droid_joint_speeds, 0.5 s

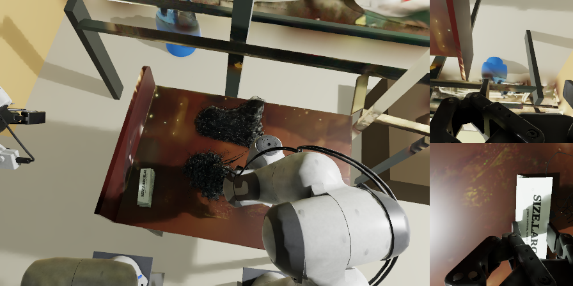R joints 7 10 5 -157 0 164 31, 359 -158 17, -7 1 -100, 33 94 -1, 36. L joints 3 -49 27 -147 8 128 22, 374 455 425, 48 -1 -88, 0 100 -1, 88. Camera 62 -39 1163, 36 2 -93, 10 -99 2

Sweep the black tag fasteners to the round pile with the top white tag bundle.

[0.07, 0.04, 0.02, 0.08, -0.01, -0.04, 0.03, 1.00, 0.00, 0.00, 0.00, 0.00, 0.00, 0.00, 0.00, 0.00]
